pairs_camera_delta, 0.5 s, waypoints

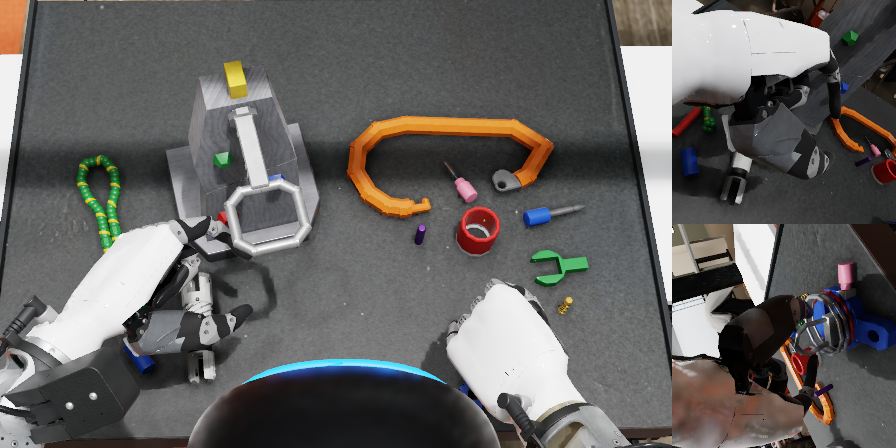R 152 111 838, 28 1 96, -76 -61 23, 45, tips 5 70 184, -5 132 181, -14 82 116, -32 84 115, -51 89 116. L -77 47 780, 89 5 45, 3 98 -18, 37, tips -3 -71 184, -12 -126 180, -21 -81 116, -38 -83 114, -56 -87 113. Camera 861, 3 -42 -91

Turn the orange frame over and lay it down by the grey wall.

R: position x=-1 y=+2 z=-8 rotation rx=-0.5 ry=+0.2 rz=+0.4 grip=+9 thumb thumb_x=+0 thumb_y=-1 thumb_z=+0 index index_x=+0 index_y=+1 index_z=+0 middle middle_x=+0 middle_y=+0 middle_z=+0 | L: position x=+0 y=+0 z=+0 grip=+7 thumb thumb_x=+0 thumb_y=-1 thumb_z=+0 index index_x=+0 index_y=+0 index_z=+0
